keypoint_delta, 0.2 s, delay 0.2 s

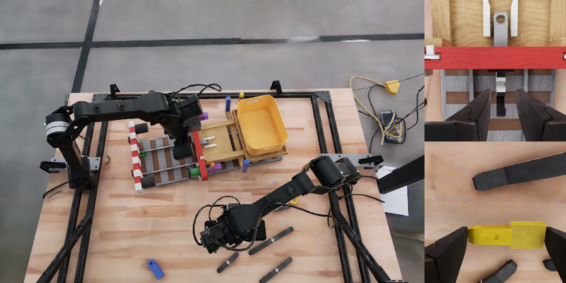R 56 979 121, -1 100 -1, 100 1 2, 64. L -102 884 421, 23 97 4, 21 -1 -98, 20. Camera 1017, -1 90 43, 100 1 0

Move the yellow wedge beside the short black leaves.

R500524500541501504460500502 L500500500501500496499500504
